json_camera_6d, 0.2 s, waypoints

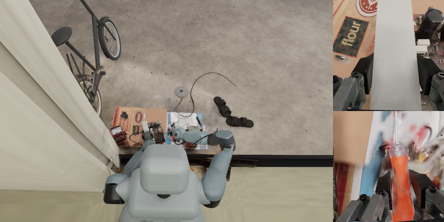R 57 195 1562, -14 9 99, 98 -9 15, 26. L -175 187 1510, -18 -24 95, 97 -19 14, 45. Camera 1451, 3 -54 -84
{"right": {"position": [0.057, 0.195, 1.562], "rotation": [-0.105, -0.992, 0.072, 0.984, -0.093, 0.152], "gripper": 0.026}, "left": {"position": [-0.175, 0.187, 1.510], "rotation": [-0.151, -0.952, -0.265, 0.971, -0.193, 0.140], "gripper": 0.045}}

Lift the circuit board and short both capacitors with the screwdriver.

{"right": {"position": [0.063, 0.197, 1.568], "rotation": [-0.111, -0.991, 0.071, 0.985, -0.100, 0.140], "gripper": 0.000}, "left": {"position": [-0.181, 0.181, 1.515], "rotation": [-0.152, -0.947, -0.281, 0.966, -0.203, 0.161], "gripper": 0.000}}
